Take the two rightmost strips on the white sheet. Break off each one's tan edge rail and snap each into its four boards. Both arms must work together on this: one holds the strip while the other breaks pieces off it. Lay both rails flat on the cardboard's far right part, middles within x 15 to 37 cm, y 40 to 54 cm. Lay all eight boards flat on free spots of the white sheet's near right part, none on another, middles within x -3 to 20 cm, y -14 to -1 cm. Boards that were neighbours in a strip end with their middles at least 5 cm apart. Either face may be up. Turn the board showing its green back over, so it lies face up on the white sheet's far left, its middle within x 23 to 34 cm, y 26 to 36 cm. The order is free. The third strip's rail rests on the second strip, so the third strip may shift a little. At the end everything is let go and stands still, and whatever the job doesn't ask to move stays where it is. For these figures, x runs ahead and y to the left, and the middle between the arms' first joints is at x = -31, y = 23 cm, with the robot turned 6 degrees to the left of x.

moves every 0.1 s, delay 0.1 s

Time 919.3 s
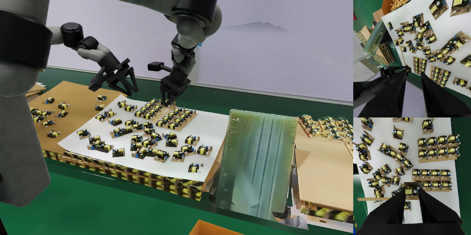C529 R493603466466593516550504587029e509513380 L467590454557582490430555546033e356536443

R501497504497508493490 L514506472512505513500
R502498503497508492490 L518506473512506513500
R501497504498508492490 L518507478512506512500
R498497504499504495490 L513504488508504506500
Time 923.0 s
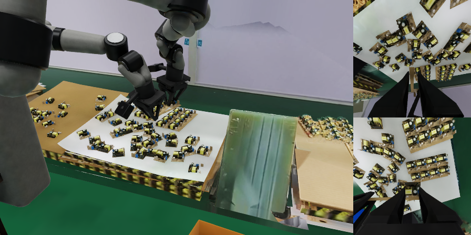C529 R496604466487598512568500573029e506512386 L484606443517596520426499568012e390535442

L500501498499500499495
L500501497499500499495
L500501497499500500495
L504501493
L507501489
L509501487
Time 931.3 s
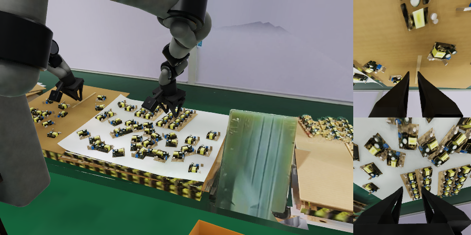C529 R497615467509598519423494564042e505516387 L396623518514594531408501539018e355529444

R504507499500494497500 L496488496
R503508498500495498500 L498489497
R503509499500494497500 L499488497
R503510498500494497500 L499487498
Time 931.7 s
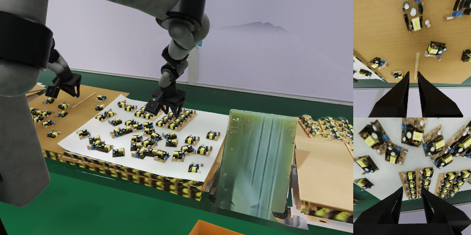C529 R498617469510597522417496555042e505517388 L395619516513594531408501538018e350525443

R502508498500496498500 L498489499
R502507498499497499500 L498491498
R504507498499497498500 L499493498
R503506498500497498500 L499492499
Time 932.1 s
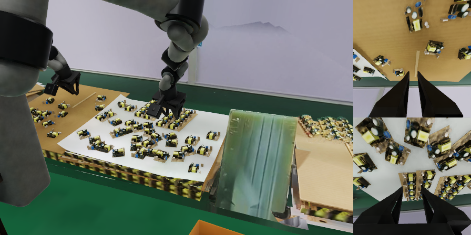C529 R498619469511597523413497550042e504518389 L395616515513594531408501538018e348523442

R502505498500497498500 L499492499
R502506498500496498500 L499492498
R502505498 L499494499
R503505497 L499496500
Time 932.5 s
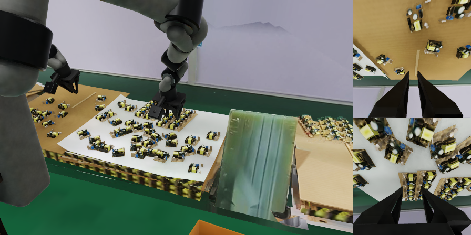C529 R498620469511596525411498546042e504518390 L395614514513594531408501538018e347521442

R503504497 L500497500
R503503497 L499497500
R503503497 L500497500
R503503497 L500497500
R503503497 L500497500
R503503497 L500497500
R502503498 L499497501
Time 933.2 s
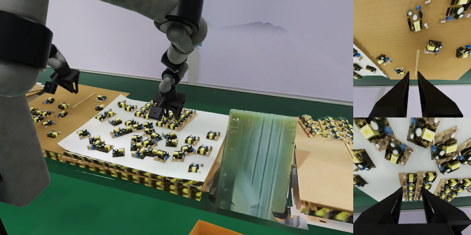C529 R498620469511596524411499545042e504519390 L395614514513594531408500538018e347521442

R502502498 L499497501
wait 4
R500502501500501500500
R500504501500502500500
R499505501500503500500
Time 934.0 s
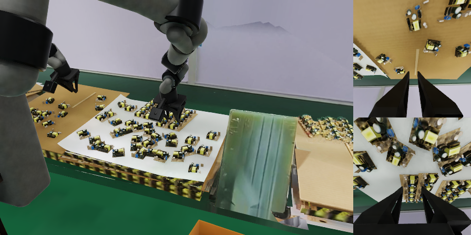C529 R498622468511596524411499546042e504519390 L395613514513594531408500538018e347521442

R499505502500503500500
R499504502
R500505502
R501504503
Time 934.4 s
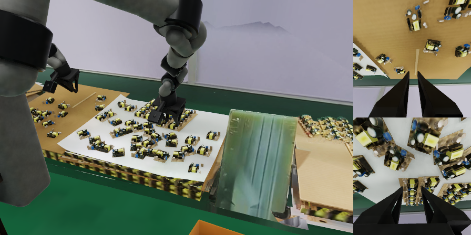C529 R498624468511597523412499547042e503521390 L395613514513594531408500539018e347521442

R501504504
R501503504
R501503504
R501504504
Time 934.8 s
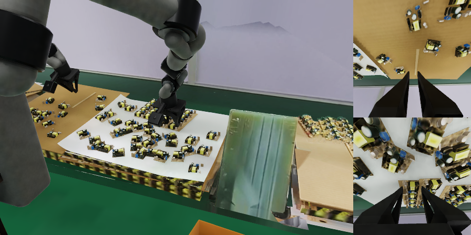C529 R498626468512597522412500548042e503522391 L395613514513594531408500539018e347521442

R500504505
R499503504
R500502504
R500503504
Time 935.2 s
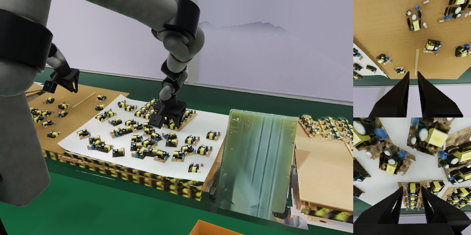C529 R499628469512597522412500548042e502523392 L395613514513594531408500539018e347521442

R500503504
R499504502
R499504502
R500500500
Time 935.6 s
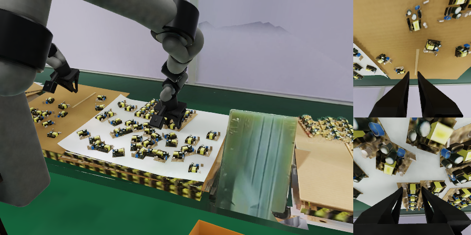C529 R499629469512597523412500548042e502524393 L395613514513594531408500539018e347521442

R500500500
R500499500
R499498500
R499497500
R499497501
R500497501
R500497501
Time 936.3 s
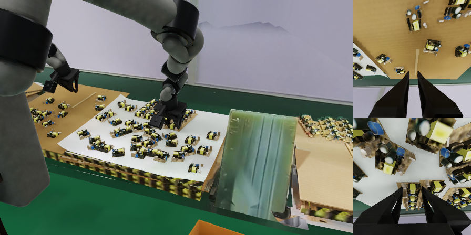C529 R499629469512597523412500548042e502524393 L395613514513594531408500539018e347521442

R499496501
R499495501
R498495501501501500460
R499496501501501499460
R500497502500501499472
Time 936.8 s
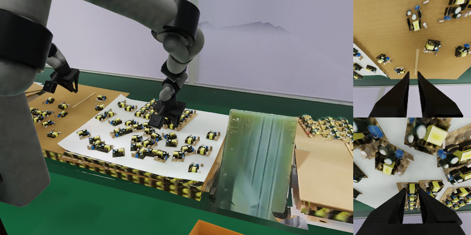C529 R498628469512597523412499548026e502524392 L395613514513594531408500539018e347521442

R501497502500500500477
R502497502500500500477
R502497501500500499477
R505497499
R508496498
R510496496
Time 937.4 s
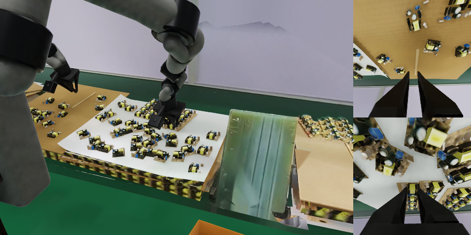C529 R498628469512597523412499548023e502524392 L395613514513594531408500539018e347521442

R512496494
R509496495 L513496492498500495524
R506496497 L526491485495501491524
R505496498 L531489483493501490513
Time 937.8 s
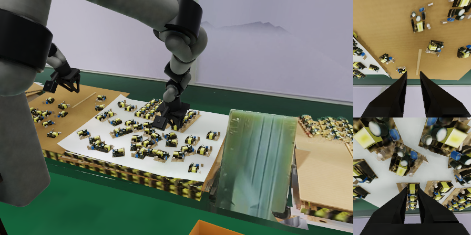C529 R502628467513597523413500549023e503523390 L398612512516594529408504539034e347520441

R504494498 L531489483493501490500
R502492499 L534488481493501489500
R501491501 L535487481493501488500
R501491501 L533487482493501488500
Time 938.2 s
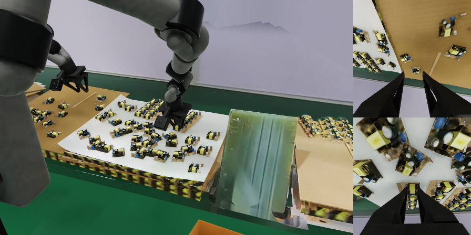C529 R503627465513596523413500548023e504522389 L409609504528594520410519538041e346520441

R501491500 L533488482493501488500
R501491500 L534488481493501489500
R501483499 L535489481492501489500
R500476497 L536488479492502488500
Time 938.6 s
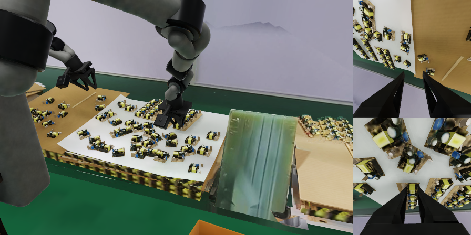C529 R503625465512596523412500548023e505520388 L420603498541590512414535536041e347520442

R502472497 L535489479492502488500
R500472494502499502490 L534490479492501489500
R496474489503497506490 L535490479492501488500
R495476486504496507490 L536489479493501488500
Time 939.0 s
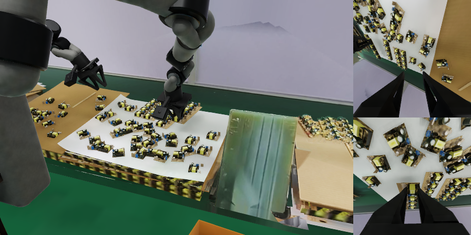C529 R502616462510596525411497546023e507514384 L433599491554584502420550533041e348522442

R494478486504497507490 L535489480493501488500
R491479487504496507490 L535489480492501489500
R490479487504496507490 L536488480492501488500
R495486493503498504490 L524492487495500492500
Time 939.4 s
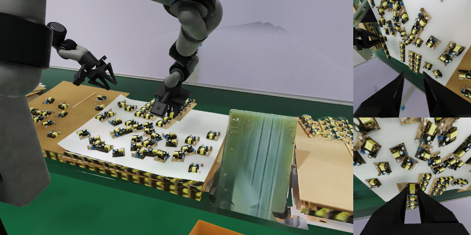C529 R498609456497596529410485541023e509508376 L445595483565576494429564529041e351524443

R493488492503497504490 L525495487495500492500
R485487489504496506490 L530495486494500490500
R481485485504495507490 L537494481492501488500
R481486485505495507490 L538499482491501488500
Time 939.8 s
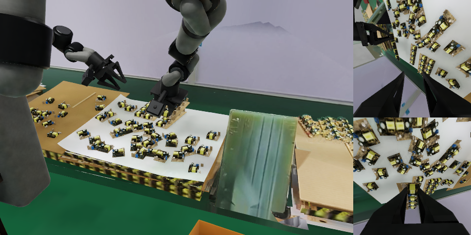C529 R493606451488594532410476536023e510505370 L456592477573567488437573525041e354529444

R479487486506496507490 L535504488491500488500
R481490488505497507490 L529507489492500489500
R486492492504497505490 L523510490494500492500
R490493495503498503490 L519509494495500493500
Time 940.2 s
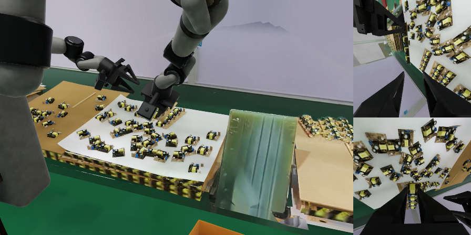C529 R484603444476590535411465529023e510502364 L468593473582554481449584518041e361536444

R490493496503498503490 L516508496496500494500
R491494496503498503490 L513507496497500496500
R495494498503499502490 L512505496497500496500
R495495499 L510503498497500497500
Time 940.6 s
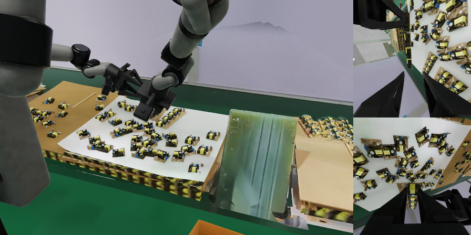C529 R481601442472588537411461525023e510501362 L474595471585548479454588514041e366541443

R496496499501500502490 L507504498498500497500
R496496500 L506504498498500497500
R497496500502499501490 L506504498498499498500
R496496499 L506504499498499498500
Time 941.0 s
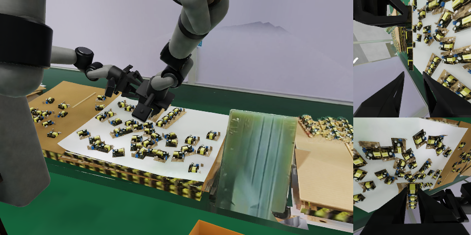C529 R479601441470588538412459524023e510501361 L476596470586545477457589513041e369543443

R496496499502499501490 L506503499
R497496500 L505503500
R499496502 L503502500
R499497502 L501501500
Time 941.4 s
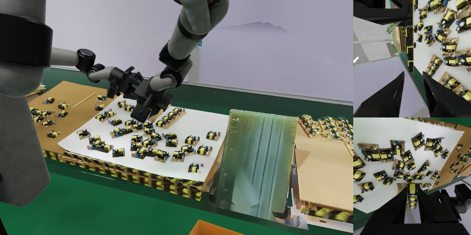C529 R478600440468587538412458523023e510501361 L478597470587544477458590512041e370544443

R499497502 L500502501
R500497502
R499497502
R499497502
R499497502
R499497502
R500497502
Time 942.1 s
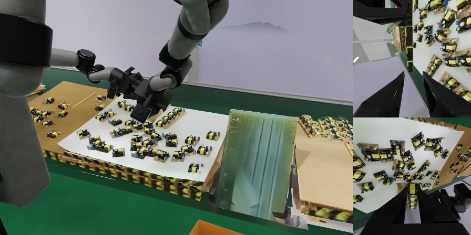C529 R478600440468587538412458523023e510501361 L478597470587544477458590511041e370544443

R500497502
R500498502
R500498502
R500498502
R500498502
R500498502
R500498501
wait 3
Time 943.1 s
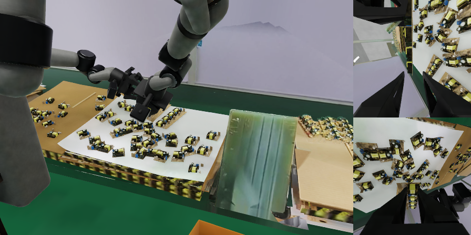C529 R478600440468587539412458522023e510501360 L478597470587543477458590511041e371545443

hold
L506500499
L512501499
L515501497
L514501497
L509502498
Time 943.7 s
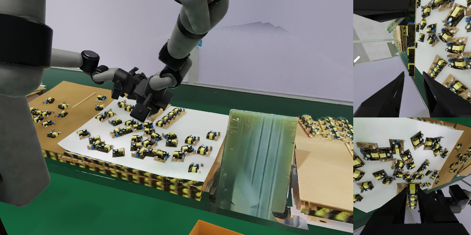C529 R478600440468587539412458522023e510501360 L482597469588542477459591511041e374545443

L506504499
L505504499
L505504498
L505503498
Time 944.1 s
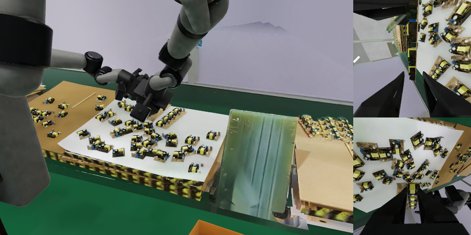C529 R478600440469587539412458522023e510501360 L485598469587543477459590511041e377546442

L504502499
L504502500
L504502500e504507497
L503503500e503507497
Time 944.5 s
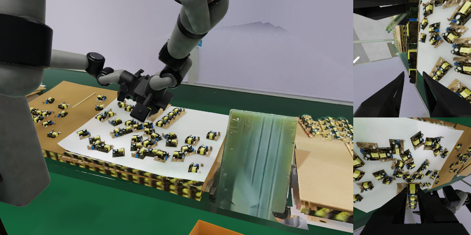C529 R478600440469587539412458522023e510501360 L486599469588543477459590511041e378547442

L501504497
L502501496
L501500496500502500460
L501501497500501500460
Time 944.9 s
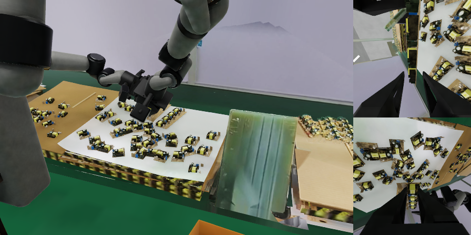C529 R478600440468587539412458522023e510501360 L487599469588542477459591511034e379548441

L500501499500500500474
L500500499500500500485
L500500499500500500485
L500501500500500501485
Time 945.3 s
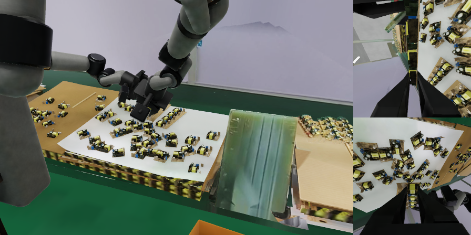C529 R478600440469587539412458522023e510500360 L487599468588542477459591511016e379548441

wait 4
R499499495
R498499490
R496498487
R495498486 L498502502
R500488486 L498502502
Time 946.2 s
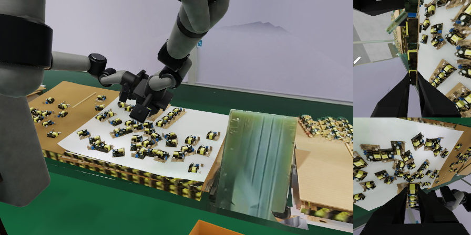C529 R478599438469586540412458523023e510499357 L488599468587542476459591511016e380548441

R511477489 L498500501
R521488483498500496490
R524506478497499492490
R519514477497498493490
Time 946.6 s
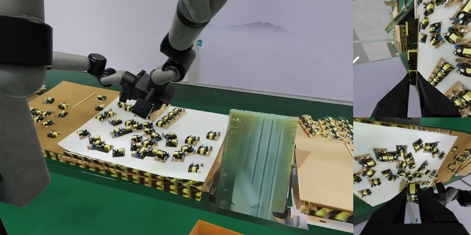C529 R482593433471587539411461522023e508495351 L488599468587543477459590511016e380548441

R518517474496498493490
R521517474496498492490
R520517474496499493490
R521519475496499492490
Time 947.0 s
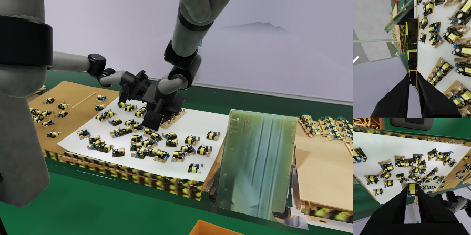C529 R489599424479591535406471520023e508494348 L487600468587543477458590511016e379548441

R522522474496498491490
R523522475497499492490
R523526478496499491490
R522530481495499489490
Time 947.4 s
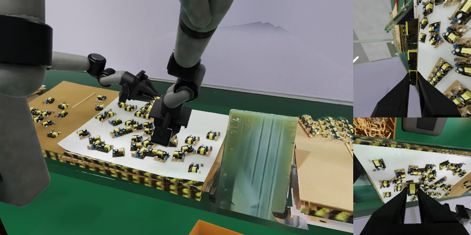C529 R496606416488594532403481517023e508494346 L487600468587543477458590511016e379548441

R514522486496499492490
R506522492497499494490
R507523496498499493490
R507526494497498493490
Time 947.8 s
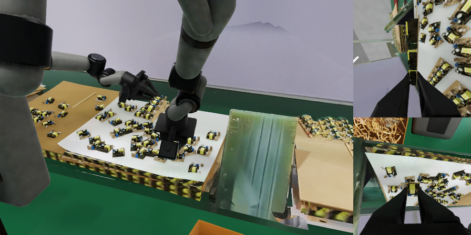C529 R501614412498596529402492517023e509497348 L487600468587543477458590511016e379548441

R506522493497498495490
R505515496498499496490
R503513497498500498490
R502513497
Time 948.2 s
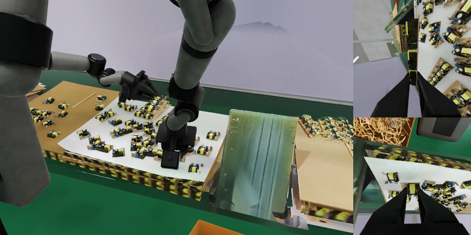C529 R502620411502596527401498515023e510501351 L487600468587543477458590511016e379548441

R503513496
R503510497
R503509498
R502508498
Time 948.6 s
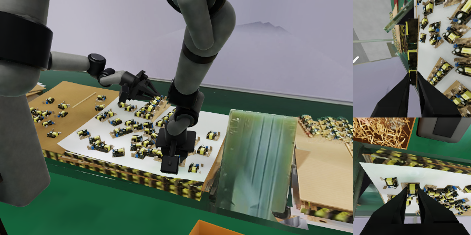C529 R502624410502596526401498515023e510502353 L487600468587543477458590511016e379548441

R503508498
R504508499
R504508498
R502506499
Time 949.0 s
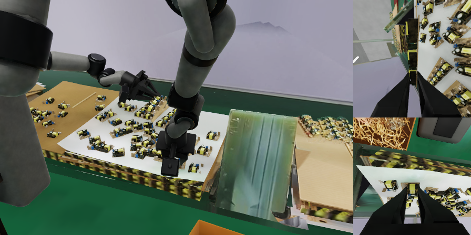C529 R502625410502596526401498515023e511504354 L487600468587543477458590511016e379548441

R502504499
R503503499
R504503499
R504503499
R504503499
R504503499
R503503499
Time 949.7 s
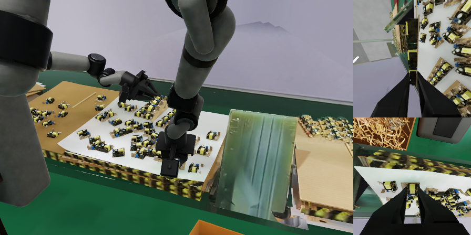C529 R502626410502596526401498515023e511504354 L487600468587543477458590511016e379548441

R502502499
R501502499
R501501499
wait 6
R500501499500500499514
R500501499500500499513
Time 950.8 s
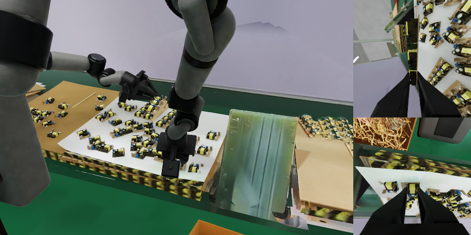C529 R503627410503597526401499515023e511504355 L487600468587543477458590511016e379548441

R499501499500500500512
hold
hold
hold
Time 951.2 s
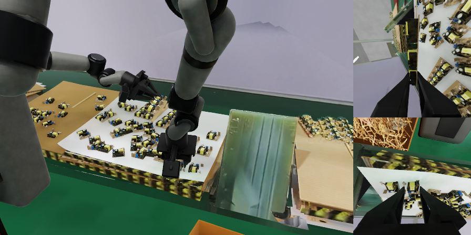C529 R504627410504597526401500515034e511504354 L487600468587543477458590511016e379548441

hold
R498488500
R499476500
R495459506501501505507
R494451511502503508507
R489453520503503510500
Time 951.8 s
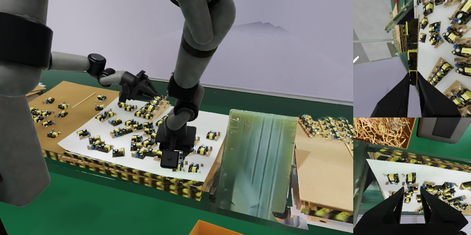C529 R502617411500597526401496516039e510499351 L487600468587543477458590511016e379548441

R488458526503503510500
R483464535503502511500
R479467542503502511500
R479474542502501509500
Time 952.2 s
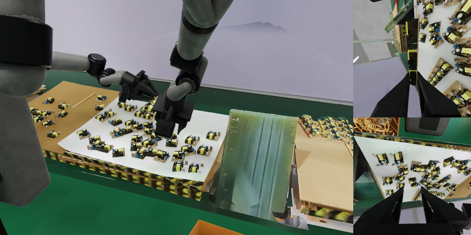C529 R497602422488595530404482520040e508495349 L487600468587543477458590511016e379548441

R484480535501501507500
R487484529501501507500
R488488527501501506500
R488491524501501506500
